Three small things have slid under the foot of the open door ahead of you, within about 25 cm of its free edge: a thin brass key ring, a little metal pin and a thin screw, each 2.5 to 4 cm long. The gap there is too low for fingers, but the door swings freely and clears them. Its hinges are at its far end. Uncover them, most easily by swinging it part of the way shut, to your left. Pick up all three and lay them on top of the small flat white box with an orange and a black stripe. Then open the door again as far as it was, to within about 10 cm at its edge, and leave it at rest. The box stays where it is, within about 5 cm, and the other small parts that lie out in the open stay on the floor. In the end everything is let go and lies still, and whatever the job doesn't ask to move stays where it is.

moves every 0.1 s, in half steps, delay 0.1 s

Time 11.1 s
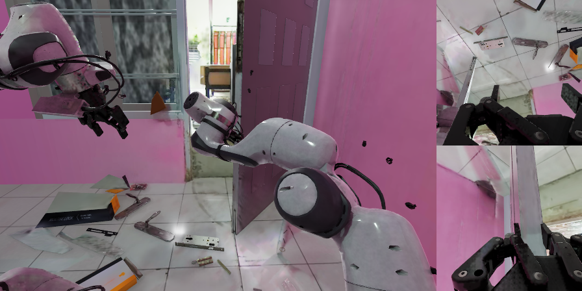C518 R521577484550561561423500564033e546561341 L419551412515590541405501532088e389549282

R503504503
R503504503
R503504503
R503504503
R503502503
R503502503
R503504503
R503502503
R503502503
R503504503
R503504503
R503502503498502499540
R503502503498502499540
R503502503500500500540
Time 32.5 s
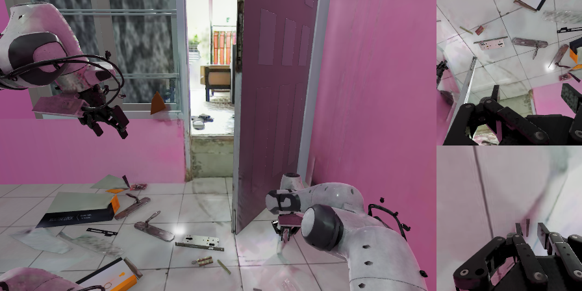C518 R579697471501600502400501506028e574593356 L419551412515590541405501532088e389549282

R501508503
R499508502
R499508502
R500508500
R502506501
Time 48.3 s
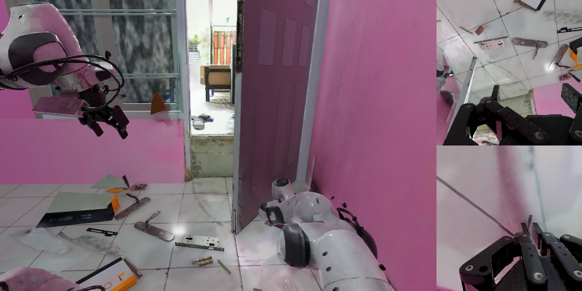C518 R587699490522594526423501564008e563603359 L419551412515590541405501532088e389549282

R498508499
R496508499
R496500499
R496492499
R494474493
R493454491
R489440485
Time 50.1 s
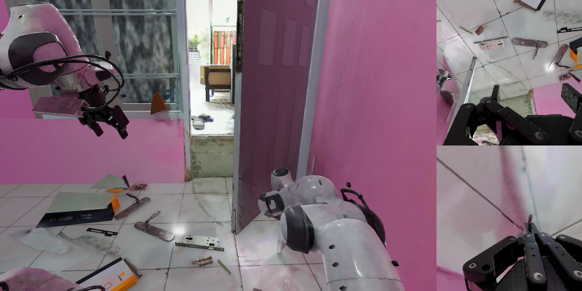C518 R583685486522594526423501564003e561586356 L419551412515590541405501532088e389549282

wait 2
R492494493500498500497
R484486485500496500497
R462468464500490500497
R447456448502486501497
R424450424502482501497
R414452411502482501497
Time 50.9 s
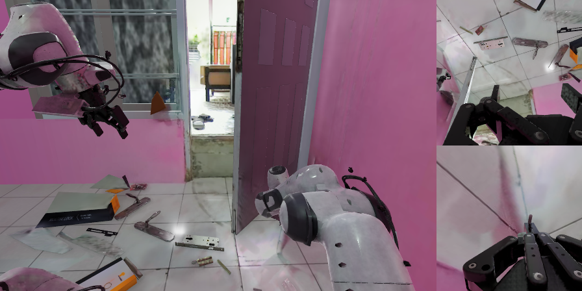C518 R575678478520594528418500558003e558574350 L419551412515590541405501532088e389549282

R406466404502476501497
R406476404502472501497
R406492404502472501497
R403498407502474501497
R392502418502476501497
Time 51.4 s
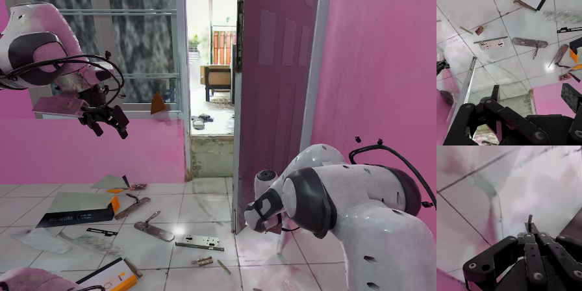C518 R550671454513593533407500537003e553553334 L419551412515590541405501532088e389549282

R387500426502478501497
R380498443502478501497
R377498453502476501497
R374500465504470500497
R372502470504466500497
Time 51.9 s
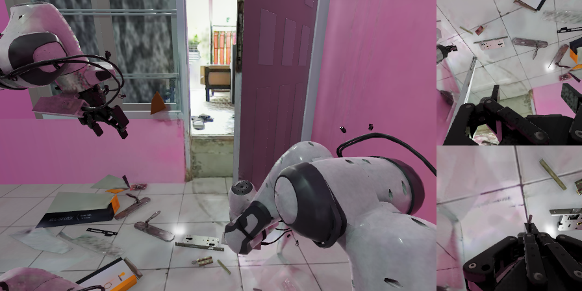C518 R518670438504593537401499515003e545546325 L419551412515590541405501532088e389549282

R372502476502468501497
R371500485502470501497
R369500490502472501497
R367502490502474501497
R368502492501474498497
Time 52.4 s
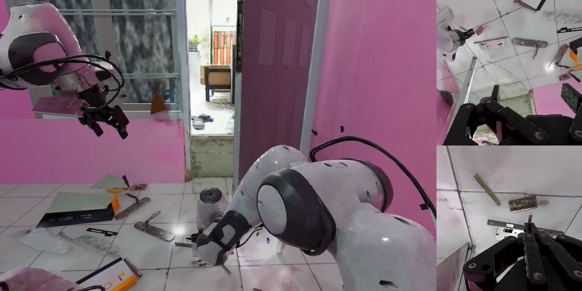C518 R483671431493592539401498486003e538548326 L419551412515590541405501532088e389549282

R368502492503474499497
R366502491502474501497
R367502490502474501497
R367500494501472498497
R365500493501472498497
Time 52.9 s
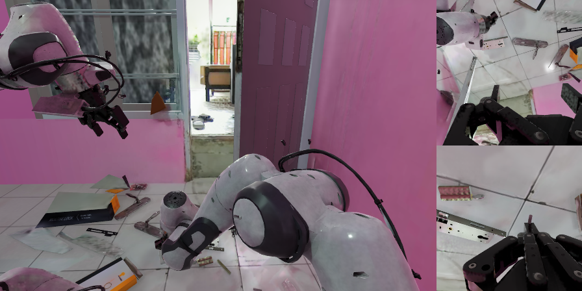C518 R448671427483591538408499461003e527556330 L419551412515590541405501532088e389549282

R364504491502468501497
R366508491502464501497
R366514491502474501497
R365516493500486500497
R367524490501486498497
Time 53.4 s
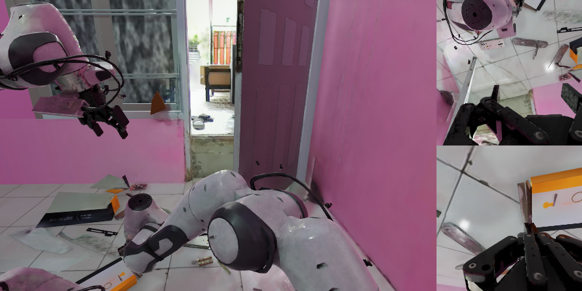C518 R413673423473590534421500438003e516571336 L419551412515590541405501532088e389549282

R374532494501484498497
R407538503500488500497
R432542504499492502497
R469542503
R492544505
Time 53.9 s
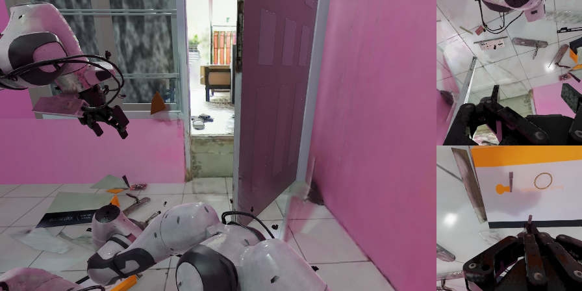C518 R388682421470590531428501430003e502592337 L419551412515590541405501532088e389549282

R504538506
R500530504
R497520501
R497512503
R499504504500500500517
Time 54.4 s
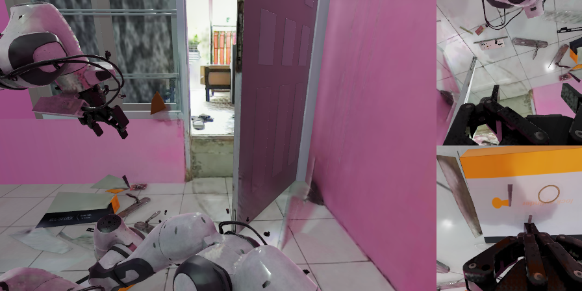C518 R388691421470590531429500430003e500598337 L419551412515590541405501532088e389549282

R500500504500500500517
R501500503500500500516
R501500503500500500506
R501486503
R499472502
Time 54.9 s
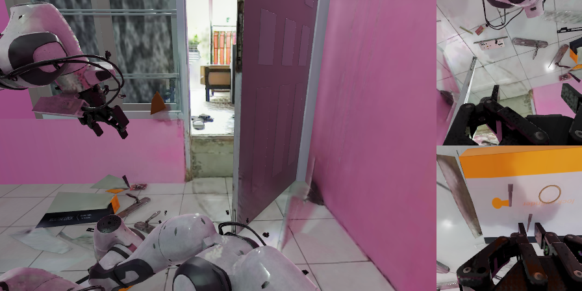C518 R388691421470590531429500430020e500598337 L419551412515590541405501532088e389549282

R504438495
R511418489
R516402487
R518402486
R511432487
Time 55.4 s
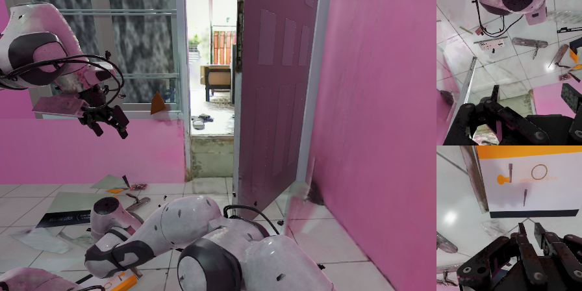C518 R389671420470590532429501430020e503586336 L419551412515590541405501532088e389549282

R508458490
R503490497
hold
hold
hold
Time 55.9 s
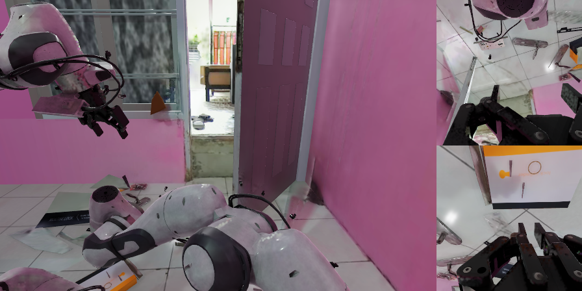C518 R391664419470590531429501430020e506579334 L419551412515590541405501532088e389549282

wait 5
R511496504502502501500
R521492508503506499500
R550482521504514500510
R568476530506520500510
R595468543511526500519
R609464546513530499511
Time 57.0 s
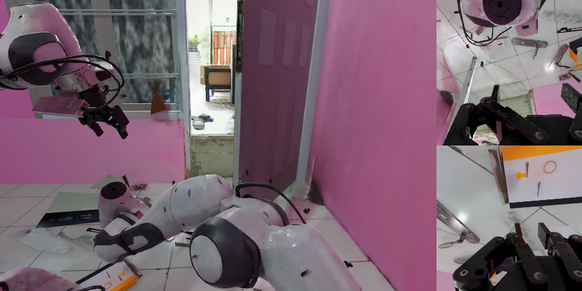C518 R402659424474589537421502439031e510571333 L419551412515590541405501532088e389549282

R611458547513532501521
R609456544513532501512
R608452548513532501522
R607450545513532499512
R605444545513534499523
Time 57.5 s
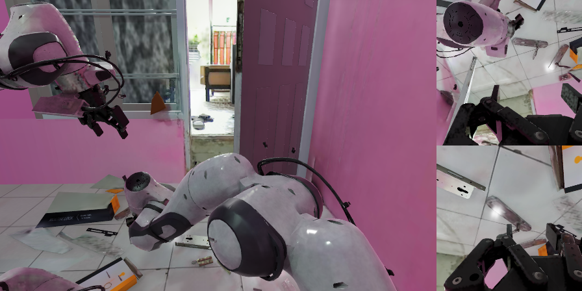C518 R431647438487584553407507465056e519557326 L419551412515590541405501532088e389549282

R605440545513534501514
R601436545511534500524
R601434545511534498516
R597430544513534499513
R593426542513532499507
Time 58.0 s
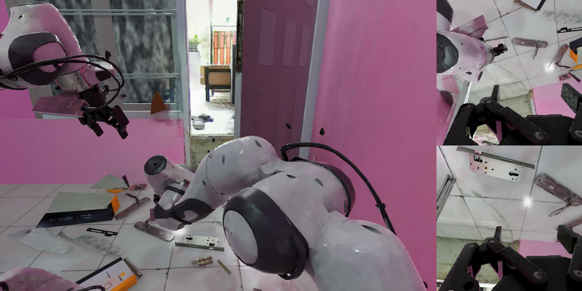C518 R459631450505578562400509497084e525549320 L419551412515590541405501532088e389549282

R595424543513532499500
R592420544513534499500
R589416541513534499500
R586412539511534500500
R584408539513534501500
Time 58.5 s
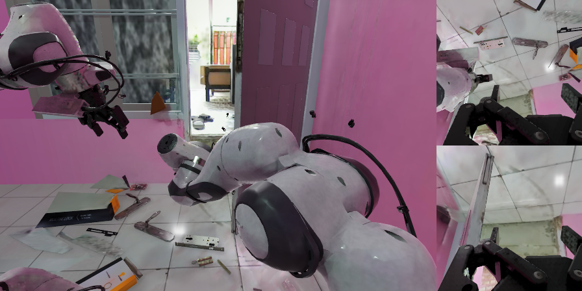C518 R484610461525571566404507528088e529546318 L419551412515590541405501532088e389549282

R581408540513534501500
R576408538511534498500
R575406539511534498500
R560418534511528500500
R551430528509524499500
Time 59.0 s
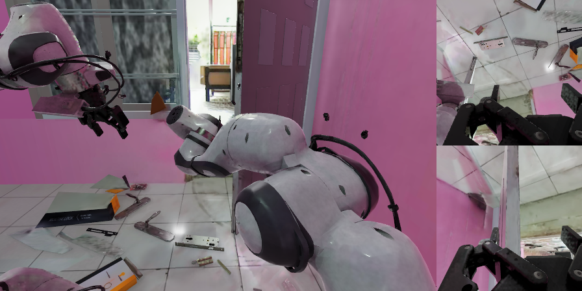C518 R505586470544564563417503556088e529547321 L419551412515590541405501532088e389549282

R531456519504516500500
R517470513503510499500
R504488506
R503494503
hold
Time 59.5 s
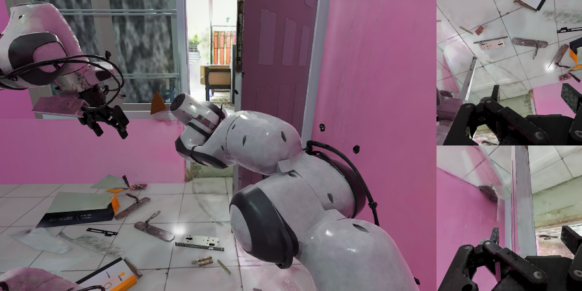C518 R512578473551562560423501564088e528551325 L419551412515590541405501532088e389549282

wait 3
R506498511502500501494
R516498519502500501494
R534500539500500500482
R543500551500500500486
R533498547500500500482
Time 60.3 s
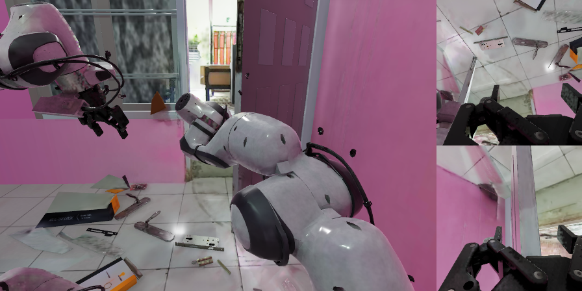C518 R517578478551562560424501565075e529553328 L419551412515590541405501532088e389549282

R520498531500500500493
R503496510500500500460
R502498501500500500460
R501500498499500502460
R500500500499500502460
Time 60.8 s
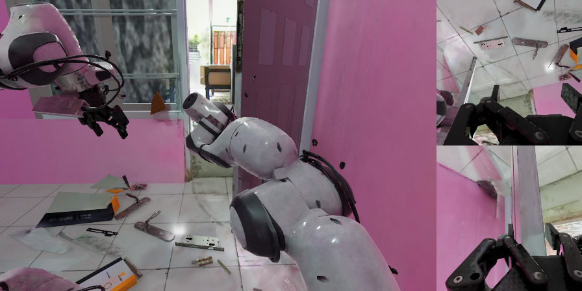C518 R521577484551561560424501565044e529558334 L419551412515590541405501532088e389549282

R500498500500500500461
R500498500500500500467
R507498492500498500467
R517498485500496500467
R539500466500492500490
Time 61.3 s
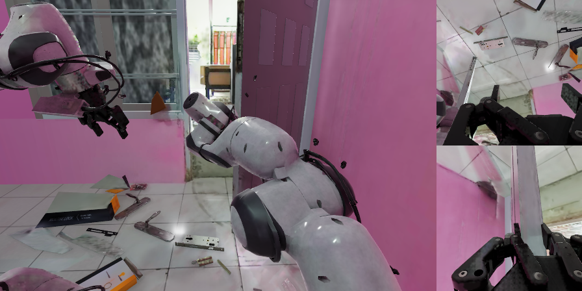C518 R522578483551562560423500564033e530556332 L419551412515590541405501532088e389549282

R557500451500488500490
R574498441500486500490
R579498438500486500490
R577498444501486498490
R577498446503486499490
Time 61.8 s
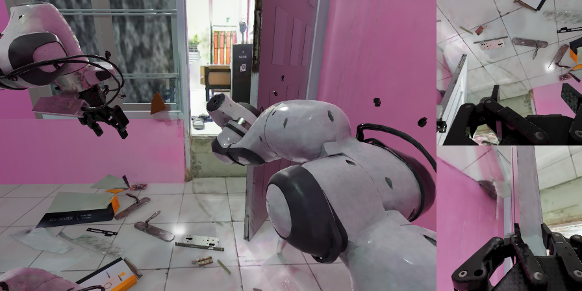C518 R537578471544562565417501556033e542541315 L419551412515590541405501532088e389549282

R580496449503486499490
R581496450500486500490
R583496452500486500490
R582496454502486501490
R578496459502486501490
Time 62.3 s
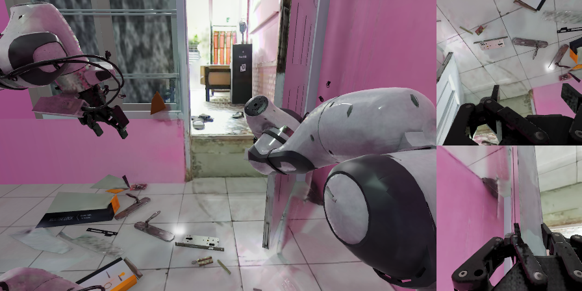C518 R558578459536562570411501545033e554533298 L419551412515590541405501532088e389549282

R572496463502488501490
R547494477502492501490
R527494487
R505494498
R496494500
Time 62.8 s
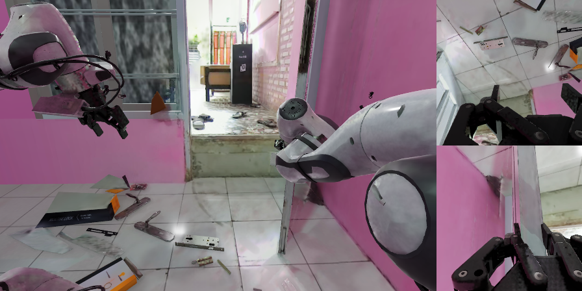C518 R572578452531562572408501539033e560532290 L419551412515590541405501532088e389549282

R496494500
R496494500
R496494500
R496494500
R496494500
R496494500
R497496501
R498496499
R498496499
R498496499
R498496499
R498496499
R498496499
R498496499
R498496499500498500540
R498496499500498500540
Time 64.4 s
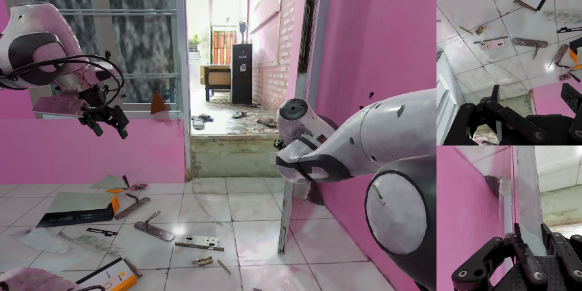C518 R571578452531562573408500538033e560532290 L419551412515590541405501532088e389549282

R500494500500498500540
R506512496496502499539
R498514489498500499531
R493506478500500500521
R482500446500500500514
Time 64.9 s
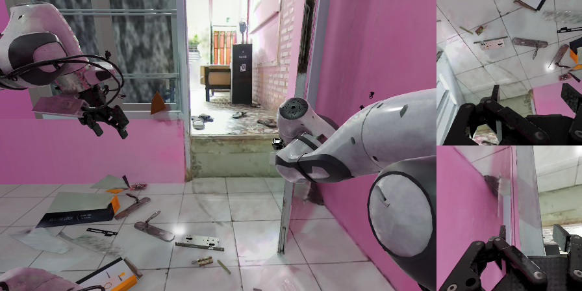C518 R570577451530561573407500538074e560532287 L419551412515590541405501532088e389549282

R474500422498500499505
R469502409498502499505
R472502412
R481504439
R489504462
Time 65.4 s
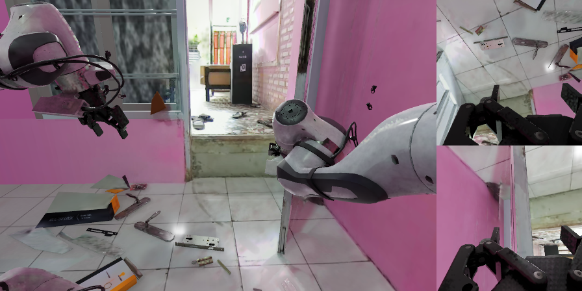C518 R563577432530562573407500538086e565532272 L419551412515590541405501532088e389549282

R501504487
R501504496
hold
hold
hold
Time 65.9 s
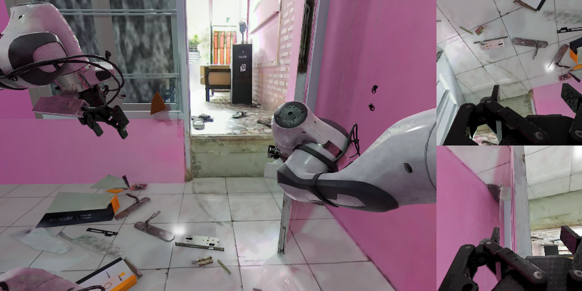C518 R562577429530562573408501538086e565532268 L419551412515590541405501532088e389549282

hold
hold
hold
hold
hold
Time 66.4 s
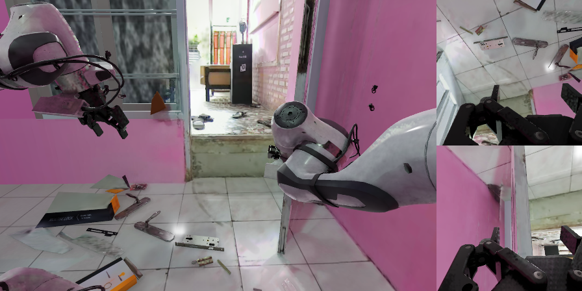C518 R562577429530562572408501538086e565532268 L419551412515590541405501532088e389549282

hold
hold
hold
hold
hold
